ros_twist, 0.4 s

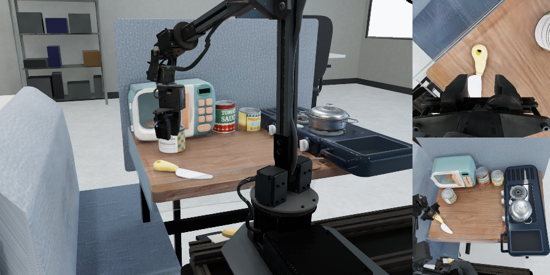R 255 133 83, 0 -1 -100, 81 -58 1, 35. Camera -432 226 290, 92 -23 -30, -24 -97 0

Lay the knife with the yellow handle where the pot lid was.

twist: {linear: {x: 0.001, y: 0.002, z: 0.001}, angular: {x: 0.00, y: 0.00, z: 0.00}}
gripper: {position: 0.036}
